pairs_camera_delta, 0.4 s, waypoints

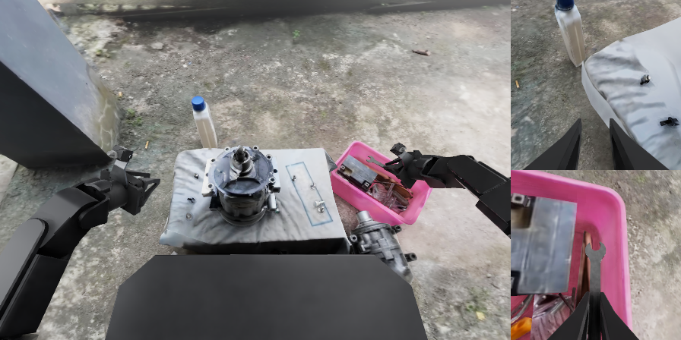R 440 -10 753, -31 -10 95, 64 -76 13, 11. L -254 24 552, 35 -26 90, 89 40 -23, 29. Base. Camera 771, 1 -50 -87

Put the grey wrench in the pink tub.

R: position x=-4 y=+16 z=+28 rotation rx=-0.7 ry=+0.0 rz=-0.1 grip=-11 | L: position x=+0 y=+0 z=+0 rotation rx=-0.5 ry=+0.2 rz=+0.6 grip=+1 | base forward=+0 left=+0 turn_left=+0.1
